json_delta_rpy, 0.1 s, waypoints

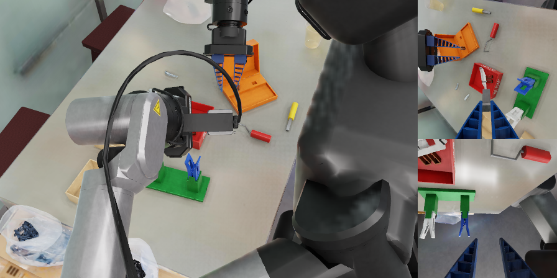R 303 -242 173, -27 74 -62, -95 -32 3, 27. L 302 -20 294, -9 -64 -76, -35 74 -58, 9. Camera 85 414 937, 22 -53 -82, -92 -38 0

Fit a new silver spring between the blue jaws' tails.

{"right": {"position": {"x": 2.0, "y": -39.3, "z": -28.9}, "rotation": {"roll": -14.7, "pitch": -9.1, "yaw": 7.6}, "grip": 0.27}, "left": {"position": {"x": 1.2, "y": -5.9, "z": -37.0}, "rotation": {"roll": 15.6, "pitch": -3.4, "yaw": -5.2}, "grip": 0.00}}
